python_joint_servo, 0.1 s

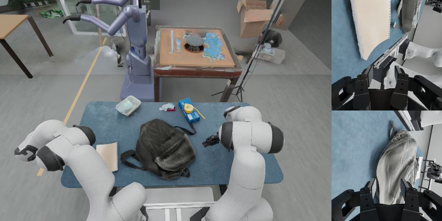R joints 10 29 -29 -124 56 95 61, 436 -215 101, -24 81 -54, -19 50 84, 43. L joints 41 48 21 -89 -23 68 28, 276 578 110, -29 -86 -41, 13 -46 88, 40. Camera -98 78 1133, 62 -1 -78, 2 -100 3
right.servo_j([0.174, 0.512, -0.499, -2.161, 0.973, 1.652, 1.065])
right.gripper.move(0.043)
left.servo_j([0.724, 0.846, 0.360, -1.554, -0.394, 1.184, 0.492])
left.gripper.move(0.040)

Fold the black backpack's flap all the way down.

right.servo_j([0.170, 0.535, -0.499, -2.130, 0.945, 1.626, 1.096])
right.gripper.move(0.044)
left.servo_j([0.738, 0.875, 0.355, -1.506, -0.398, 1.155, 0.483])
